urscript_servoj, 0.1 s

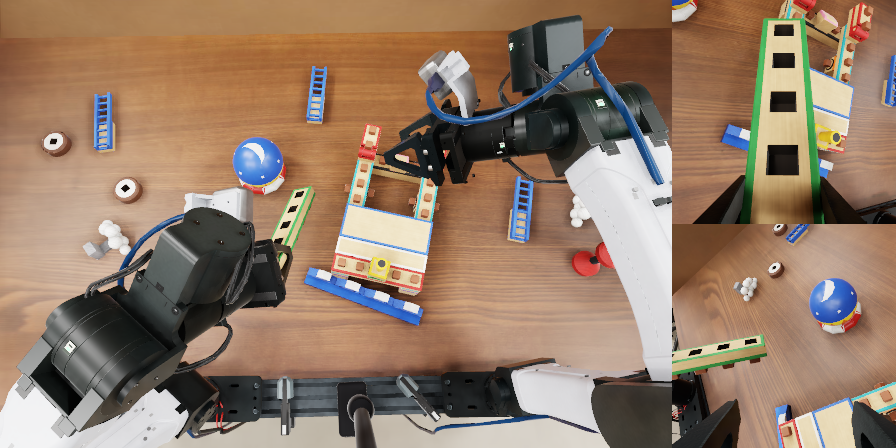R joints 10 88 86 -60 -52 -23, 315 -59 298, 15 82 -55, 78 -44 -45, 56. L joints -39 52 62 -61 0 -46, 184 100 262, 48 -41 -78, -1 -89 46, 31. Camera 61 29 780, 30 -1 -95, -2 -100 0
servoj([0.1785, 1.5378, 1.5046, -1.0402, -0.9053, -0.4051]) # right
rq_move(101) # right
servoj([-0.6892, 0.9086, 1.0743, -1.0660, 0.0007, -0.7996]) # left
rq_move(170) # left

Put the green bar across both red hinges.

servoj([0.1587, 1.4271, 1.3415, -0.9385, -0.9633, -0.6080]) # right
rq_move(102) # right
servoj([-0.6320, 0.9628, 1.1217, -1.1043, 0.1969, -0.9587]) # left
rq_move(255) # left
